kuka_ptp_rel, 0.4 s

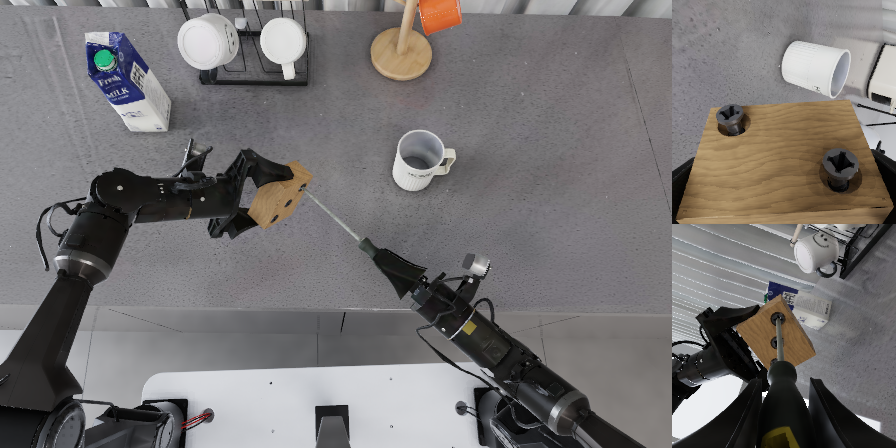R joints 35 62 -12 -17 -44 83, 224 -87 161, 69 72 -1, 24 -25 -94, 27. L joints -8 88 -67 -59 60 -14, 329 87 168, 25 -79 -56, 39 -45 80, 88. Camera 66 1 789, 33 -2 -94, -3 -100 1

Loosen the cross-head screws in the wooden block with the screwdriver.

R: PTP_REL {A1 0.02, A2 -0.17, A3 -0.03, A4 0.90, A5 -0.02, A6 -47.14}
R: GRIP(0.0)
L: PTP_REL {A1 0.15, A2 0.14, A3 -0.22, A4 0.07, A5 0.26, A6 0.22}
L: GRIP(47.2)
